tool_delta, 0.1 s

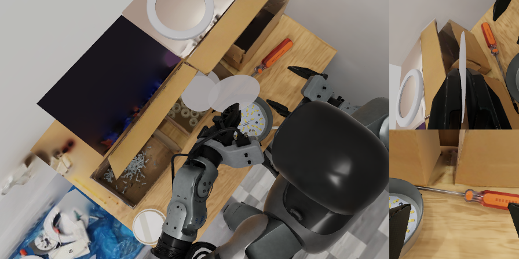R 189 945 242, -78 34 52, 56 2 83, 82. L 77 816 164, 48 36 80, 33 77 -54, 4. Camera 1010, 0 99 15, 100 0 0

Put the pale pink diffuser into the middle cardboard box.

R500500500 L476502499488486485496
